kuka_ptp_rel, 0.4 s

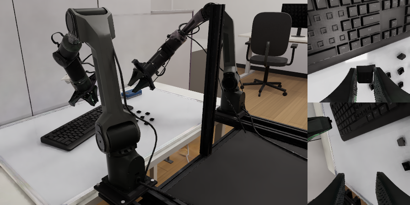R joints 18 100 -51 81 48 -32, 300 -38 155, 12 82 -56, -13 -54 -83, 30. L joints -14 104 -69 -34 49 -2, 357 123 126, 10 -47 -88, 12 -87 48, 15. Camera -427 667 480, 61 -70 -36, -75 -66 0

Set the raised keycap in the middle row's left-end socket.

R: PTP_REL {A1 9.54, A2 -6.29, A3 6.74, A4 -3.67, A5 -19.54, A6 1.60}
R: GRIP(31.3)
L: PTP_REL {A1 -2.95, A2 7.03, A3 -9.27, A4 18.06, A5 4.72, A6 -18.77}
L: GRIP(0.0)
